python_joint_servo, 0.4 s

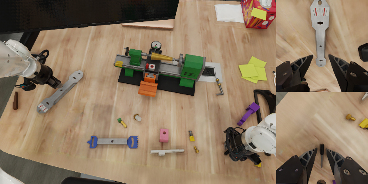R joints -16 -6 -18 -108 -19 -16 56, 278 -361 26, -4 5 -100, 72 69 1, 27. L joints 152 58 -82 -76 63 -8 29, 467 396 78, 23 -13 -96, 49 87 0, 48. Camera 81 -15 802, 47 6 -88, 13 -99 0
right.servo_j([-0.275, -0.103, -0.316, -1.893, -0.335, -0.272, 0.984])
right.gripper.move(0.027)
left.servo_j([2.656, 1.010, -1.436, -1.327, 1.098, -0.146, 0.512])
left.gripper.move(0.048)

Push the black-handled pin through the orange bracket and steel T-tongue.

right.servo_j([-0.291, -0.126, -0.327, -1.871, -0.344, -0.265, 0.957])
right.gripper.move(0.023)
left.gripper.move(0.047)
